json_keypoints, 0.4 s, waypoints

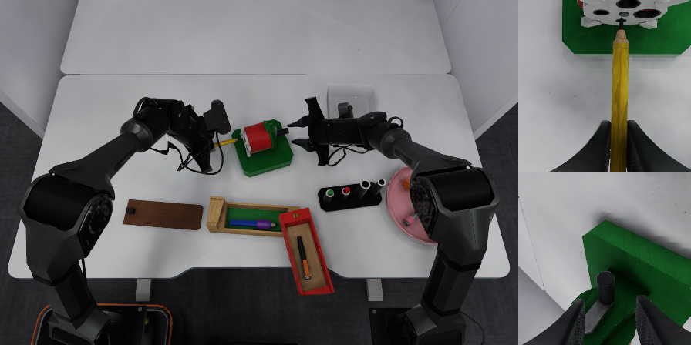R 457 -93 92, 37 65 -66, -73 -24 -64, 35. L 412 120 100, 20 -24 -95, -94 -31 -12, 10. Camera -4 -4 876, 41 0 -91, 0 -100 0
{"right": {"points": [412.6, -170.7, 171.2, 477.1, -86.0, 109.3, 436.6, -99.1, 73.9]}, "left": {"points": [387.2, 148.6, 214.2, 397.8, 115.2, 98.4, 425.6, 124.4, 102.1]}}

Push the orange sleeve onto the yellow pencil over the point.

{"right": {"points": [370.4, -254.2, 227.2, 446.2, -190.7, 153.6, 396.9, -185.7, 128.2]}, "left": {"points": [387.6, 148.4, 212.5, 402.0, 116.8, 97.2, 420.9, 123.0, 99.6]}}
